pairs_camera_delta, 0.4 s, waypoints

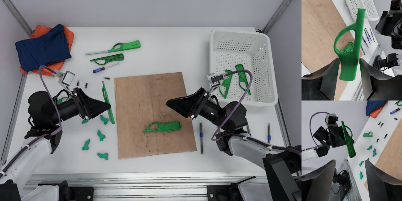R 73 5 719, -85 -50 13, 20 -8 98, 56. L -158 18 748, 83 -42 38, 46 12 -88, 33. Camera 870, 1 -39 -92

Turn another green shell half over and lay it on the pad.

R: position x=-54 y=+3 z=-14 rotation rx=+3.9 ry=-10.4 rz=-9.5 grip=-1 | L: position x=+74 y=-33 z=-45 rotation rx=-6.2 ry=+22.1 rz=+11.5 grip=-11
